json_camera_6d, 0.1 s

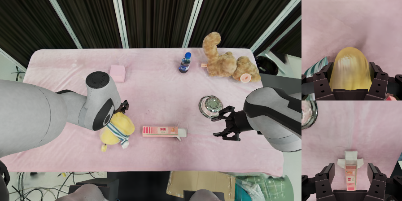R 276 111 686, -51 32 80, -2 93 -38, 52. L -164 68 784, -2 40 92, 90 -40 19, 54. Camera 825, 1 -37 -93
{"right": {"position": [0.276, 0.111, 0.686], "rotation": [0.860, 0.210, 0.465, -0.020, 0.925, -0.379], "gripper": 0.052}, "left": {"position": [-0.164, 0.068, 0.784], "rotation": [-0.444, -0.824, 0.352, 0.896, -0.400, 0.194], "gripper": 0.054}}

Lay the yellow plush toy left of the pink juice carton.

{"right": {"position": [0.276, 0.111, 0.686], "rotation": [0.860, 0.210, 0.466, -0.021, 0.925, -0.379], "gripper": 0.052}, "left": {"position": [-0.159, 0.070, 0.800], "rotation": [-0.444, -0.833, 0.331, 0.896, -0.408, 0.175], "gripper": 0.014}}
